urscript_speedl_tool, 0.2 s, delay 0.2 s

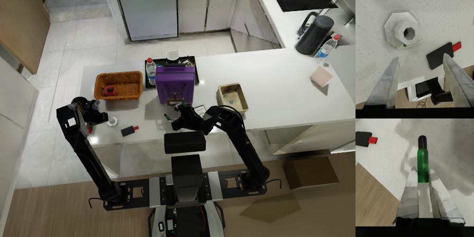R -60 1007 502, -68 60 43, 70 35 62, 14. L -415 980 493, 36 89 30, 91 -40 8, 57. Camera 1065, -2 89 46, 100 2 0

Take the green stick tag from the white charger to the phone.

speedl(in_tool([-0.047, 0.219, -0.123, -0.40, -0.25, -0.23]), a=5) # right
rq_move(255) # right
speedl(in_tool([0.016, -0.212, -0.017, 0.63, 0.22, 0.26]), a=5) # left
rq_move(105) # left
